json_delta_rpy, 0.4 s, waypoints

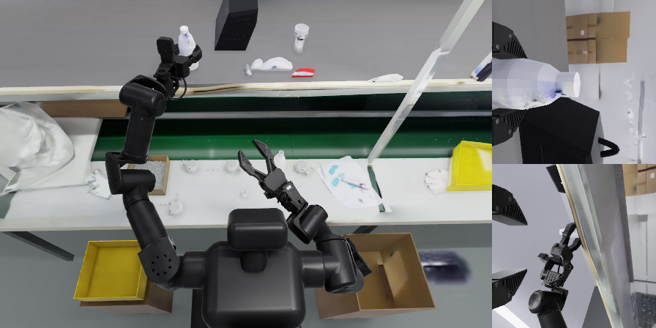R 402 2 457, 69 59 43, -65 76 0, 62. L 782 217 574, 96 -17 -21, -17 -99 0, 59. Camera -160 42 1263, 52 -3 -85, -3 -100 2

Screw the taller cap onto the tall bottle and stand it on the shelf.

{"right": {"position": {"x": 0.0, "y": 0.1, "z": -0.2}, "rotation": {"roll": 0.0, "pitch": 0.1, "yaw": 0.0}, "grip": 0.58}, "left": {"position": {"x": 4.1, "y": -1.7, "z": -6.8}, "rotation": {"roll": 0.1, "pitch": 0.2, "yaw": -0.2}, "grip": 0.17}}
